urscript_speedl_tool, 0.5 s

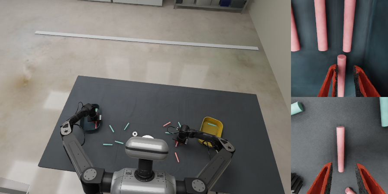R 280 1320 461, 0 100 1, 91 0 -42, 30. L -389 1343 639, 0 100 1, 99 0 11, 19. Camera 1363, 2 83 56, 100 -2 0

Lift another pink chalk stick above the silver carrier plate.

speedl(in_tool([0.001, 0.003, 0.043, 0.00, 0.00, -0.01]), a=5) # right
rq_move(176) # right
speedl(in_tool([0.001, 0.002, -0.140, 0.00, 0.00, 0.00]), a=5) # left
rq_move(205) # left
